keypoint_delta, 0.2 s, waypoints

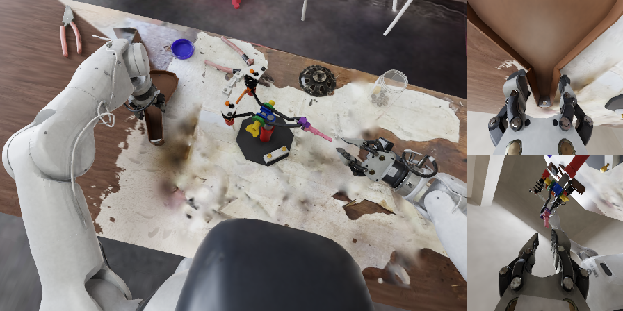R 263 642 245, -82 9 57, -39 63 -66, 24. L -263 828 436, 0 100 -1, 98 0 20, 61. Camera 868, 0 95 32, 100 0 0

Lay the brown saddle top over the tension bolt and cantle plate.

R501495500508464519488529481 L500472499461499492541499509
